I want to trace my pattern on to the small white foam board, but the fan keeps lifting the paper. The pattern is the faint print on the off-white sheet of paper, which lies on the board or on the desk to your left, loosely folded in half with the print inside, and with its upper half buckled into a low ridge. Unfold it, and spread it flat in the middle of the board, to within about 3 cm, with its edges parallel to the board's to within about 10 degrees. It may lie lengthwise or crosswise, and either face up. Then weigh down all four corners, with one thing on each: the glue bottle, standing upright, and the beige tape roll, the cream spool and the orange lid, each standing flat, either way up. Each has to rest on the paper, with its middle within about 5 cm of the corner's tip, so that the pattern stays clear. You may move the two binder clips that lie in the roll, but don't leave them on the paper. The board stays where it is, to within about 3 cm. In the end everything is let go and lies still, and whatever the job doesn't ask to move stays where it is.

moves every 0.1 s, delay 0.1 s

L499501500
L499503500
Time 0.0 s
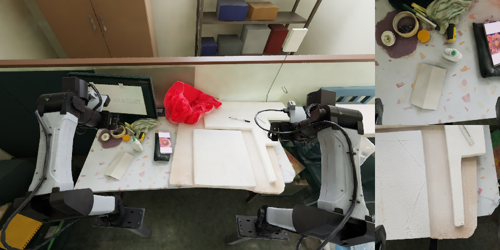C549 R595626341501589546600502494098 L419624355502588547600501495098

L498506500498501500500
L496508500498502501500
L492515501496503501500
L489522501494504501500
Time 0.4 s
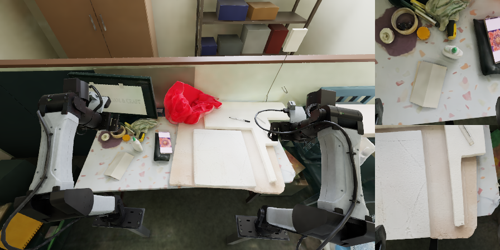C549 R595626341501589546600502494098 L418627355502590544600501494098

L483536501490506501500
L479548501486509501500
L473562501482512501500
L470571501479514502500
